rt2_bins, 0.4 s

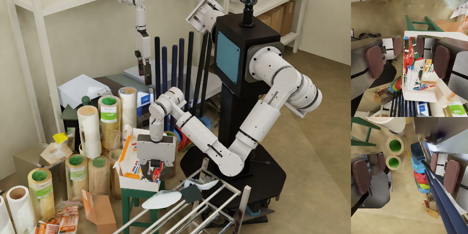R 352 -445 661, -2 0 -100, -2 -100 0, 101. L 495 196 524, -5 -27 -96, 91 -41 6, 42. Camera 862 1478 1755, -28 -78 -56, -94 34 0

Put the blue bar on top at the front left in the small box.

0 128 128 128 128 128 128 0 126 127 126 128 128 128 169
